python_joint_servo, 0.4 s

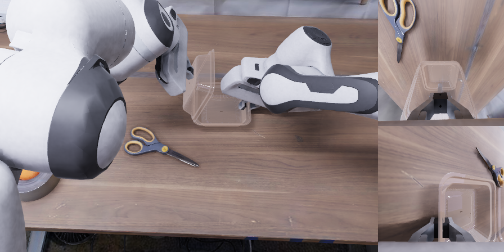R joints -43 66 53 -101 -38 142 -114, 638 -124 32, -1 43 -90, 0 90 43, 2. L joints -18 32 4 -102 -46 132 -28, 639 27 161, 0 -51 -86, 100 1 0, 0. Camera 7 6 872, 56 2 -83, 3 -100 0
right.servo_j([-0.747, 1.159, 0.925, -1.771, -0.656, 2.476, -1.992])
right.gripper.move(0.002)
left.servo_j([-0.312, 0.566, 0.069, -1.775, -0.797, 2.310, -0.481])
left.gripper.move(0.000)

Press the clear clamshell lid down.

right.servo_j([-0.744, 1.167, 0.922, -1.766, -0.657, 2.483, -1.996])
right.gripper.move(0.033)
left.servo_j([-0.348, 0.579, 0.086, -1.751, -0.760, 2.317, -0.533])
